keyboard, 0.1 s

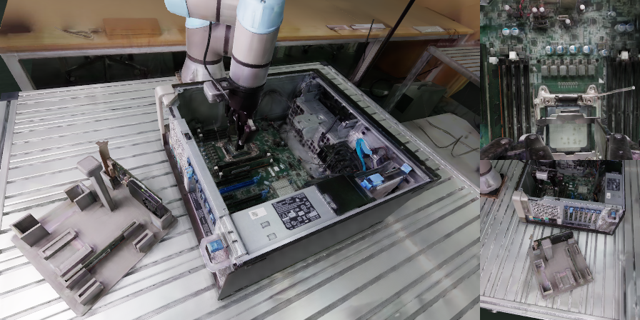R 55 432 452, 0 100 0, -42 0 91, 49. Camera 495, 11 74 66, 99 -15 0

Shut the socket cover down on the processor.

> f1 x1
